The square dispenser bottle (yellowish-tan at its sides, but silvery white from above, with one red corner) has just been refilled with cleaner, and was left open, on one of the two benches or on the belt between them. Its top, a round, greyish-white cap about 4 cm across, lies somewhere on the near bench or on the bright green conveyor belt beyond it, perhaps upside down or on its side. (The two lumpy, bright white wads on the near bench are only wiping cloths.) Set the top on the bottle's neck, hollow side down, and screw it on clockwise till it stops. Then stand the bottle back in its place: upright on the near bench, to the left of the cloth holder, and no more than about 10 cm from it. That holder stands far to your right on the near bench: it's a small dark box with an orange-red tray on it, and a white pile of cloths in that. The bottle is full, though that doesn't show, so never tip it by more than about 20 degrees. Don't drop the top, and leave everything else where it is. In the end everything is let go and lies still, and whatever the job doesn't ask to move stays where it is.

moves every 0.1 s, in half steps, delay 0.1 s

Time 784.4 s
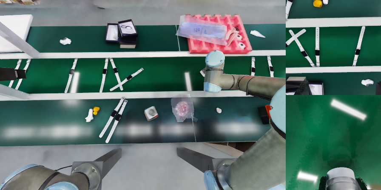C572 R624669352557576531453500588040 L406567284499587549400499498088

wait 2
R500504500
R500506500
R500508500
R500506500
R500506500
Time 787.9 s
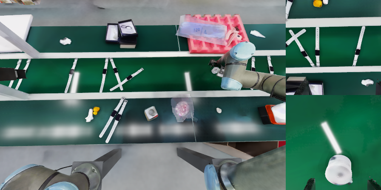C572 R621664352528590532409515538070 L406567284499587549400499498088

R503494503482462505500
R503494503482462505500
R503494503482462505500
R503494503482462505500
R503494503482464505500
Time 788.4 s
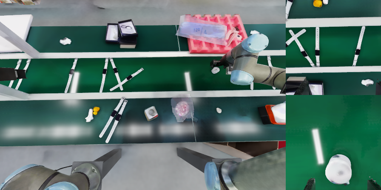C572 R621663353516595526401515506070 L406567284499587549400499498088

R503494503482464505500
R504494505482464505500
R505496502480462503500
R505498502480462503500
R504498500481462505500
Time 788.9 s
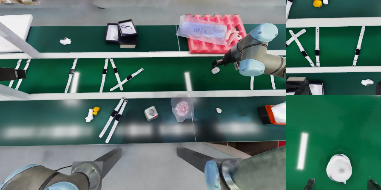C572 R621662353507599515404510475070 L406567284499587549400499498088

R503498503482462505500
R503498501481462505500
R503498503482462505500
R503500501489478504500
R504502500496492501500
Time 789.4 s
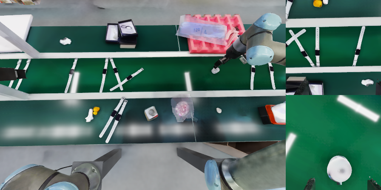C572 R621661354500600501415501447070 L406567284499587549400499498088

R504502499
R504502500
R504502500
R504502500
R504502500
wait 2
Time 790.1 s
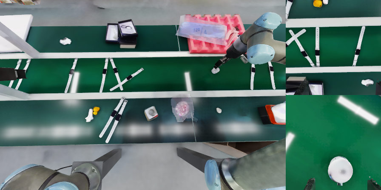C572 R621661354500600500416500446070 L406567284499587549400499498088

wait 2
R502510495500500500491
R505522490500500500491
R505530485498500501491
R504530488
R503530490
R502530493
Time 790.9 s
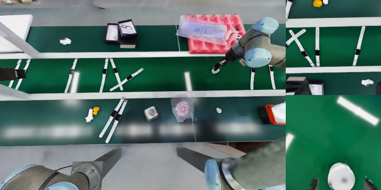C572 R623666352500600500416500446061 L406567284499587549400499498088

R500532496
R499534496
R499534496
R499520498500498500460
R499508498500498500460
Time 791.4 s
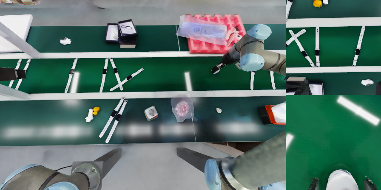C572 R623672351500600500416500446061 L406567284499587549400499498088

R499502498500500500460
R499502498500500500460
R499500498500500500460
R499500498500500500460
R499500498500500500460
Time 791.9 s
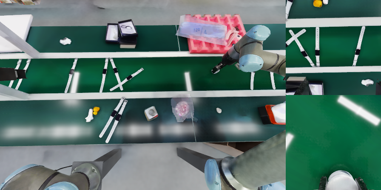C572 R623673351500600500416500445040 L406567284499587549400499498088

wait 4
R499466498
R499430498
R500400500
R501398502
R501436502
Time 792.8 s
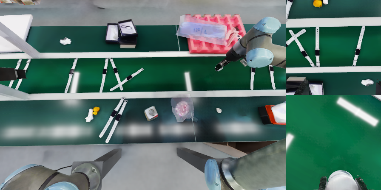C572 R623662351500600500416500445040 L406567284499587549400499498088

R501470502
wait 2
L506506504499502503500
L520520514494510507500
L545544528489522515500
L571568539481536524500
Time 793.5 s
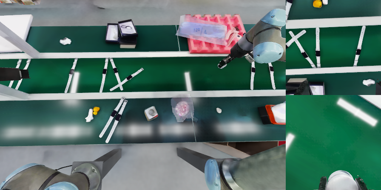C572 R623656351500600500416500445040 L408569285498588547400497502088

L599590546479550534500
L622606545475560540500
L643620537473570547500
L659628525471578554500
L674636506474588561500
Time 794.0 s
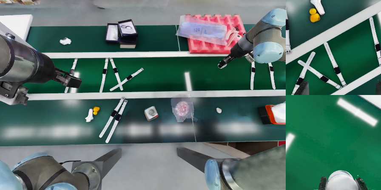C572 R623656351500600500416500445040 L433591294489594533415474546088

L681638486476592565500
L681636465479598568500
L677632447480600572500
L670624431485602574500
L659616418489600573500
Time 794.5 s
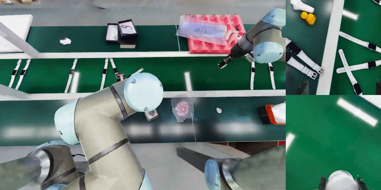C572 R623656351500600500416500445040 L474622289464587535490459591088

L644604406495598570500
L627594402498592567500
L612582401501584564500
L595570406503576559500
L577556415504566550500
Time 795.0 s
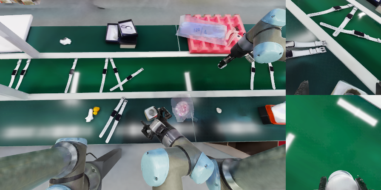C572 R623656351500600500416500445040 L505644267458566563570480568088

L560544428505554541500
L543532445505538530500
L525520465505524519500
L510510486503510507500
L501504497
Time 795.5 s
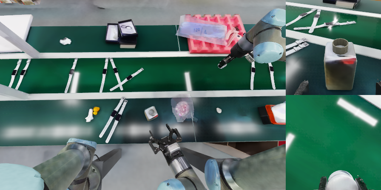C572 R623656351500600500416500445040 L516652254467553578592500540088

hold
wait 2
L495504510
L491508521
L488512530
L491510523
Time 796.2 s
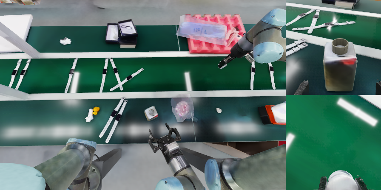C572 R623656351500600500416500445040 L515653256467553578592500539088

L491510523
L491510523
L489512528
L493510520
L491510521
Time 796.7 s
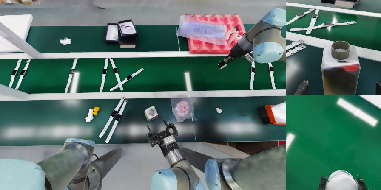C572 R623656351500600500416500445040 L513655261467553578592500539088

L491514523
L489516528
L493512520
L491512521
L491514521
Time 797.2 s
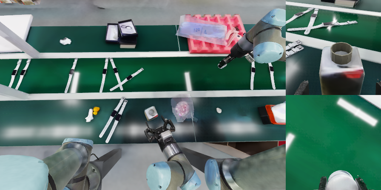C572 R623656351500600500416500445040 L511658266467553578592500539088

L488518526
L493512520
L493512520
L491514523
L488518526
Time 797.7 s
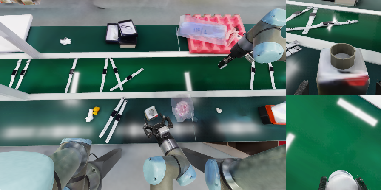C572 R623656351500600500416500445040 L509661271467553578592500539088

L491512521
L495506510500500500460
L499500503500500500460
L500500500500500500460
L500500500500500500460
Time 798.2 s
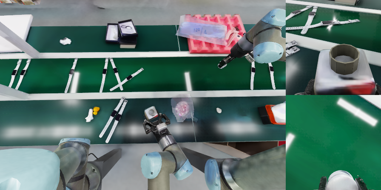C572 R623656351500600500416500445040 L508663274467553578592500539065

L500500500500500500460
L500500500500500500460
L500500500500500500460
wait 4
L500464500
L500430500
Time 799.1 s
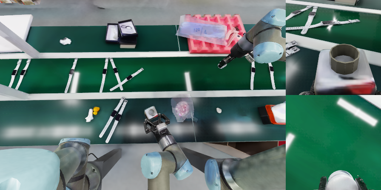C572 R623656351500600500416500445040 L507663274467553578592500539060

L502402499
L503402501
L504436500
L504472500
hold
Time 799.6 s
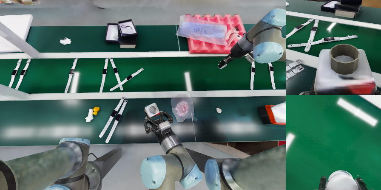C572 R623656351500600500416500445040 L507646274467553578592500539060

hold
R500500500500536500490
R500500500500572500490
R500500500500598500490
R500500500500598500490
R498500501500598500490
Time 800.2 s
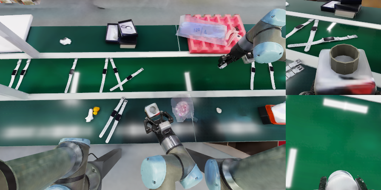C572 R623656351500600500401500486040 L508646274467553578592500539060

R498500501500598500490
R498500501500560500490
R498502501500524500490
hold
hold
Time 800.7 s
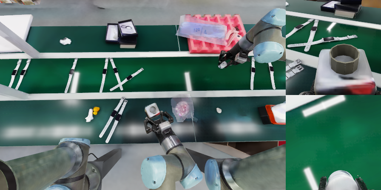C572 R623655351500600500406500535040 L508646274467553578592500539060

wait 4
R478496500
R424480493
R348460479
R278438456
R229426424
